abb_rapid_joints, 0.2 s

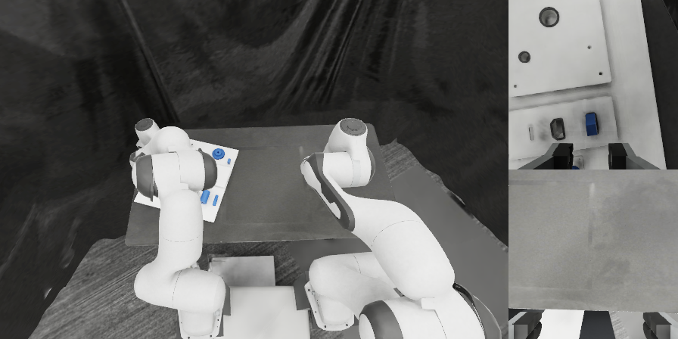R joints 1 -39 0 -158 1 120 46, 334 -243 316, 2 1 -100, -1 -100 -1, 78. L joints -14 41 30 -111 -33 144 -70, 588 418 57, 1 1 -100, 47 88 1, 26. Camera -95 38 1197, 47 -3 -88, -7 -100 -1
T_ROB_R: MoveAbsJ [0.7,-38.6,0.2,-157.6,1.0,119.9,45.9], vmax, fine, tool0;
T_ROB_R: g_MoveTo 77.8;
T_ROB_L: MoveAbsJ [-13.7,41.3,30.1,-111.2,-33.3,143.8,-69.7], vmax, fine, tool0;
T_ROB_L: g_MoveTo 26.5;

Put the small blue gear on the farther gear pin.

T_ROB_R: g_MoveTo 78.0;
T_ROB_L: MoveAbsJ [-14.1,37.7,28.7,-114.4,-30.1,144.5,-59.3], vmax, fine, tool0;
T_ROB_L: g_MoveTo 27.9;
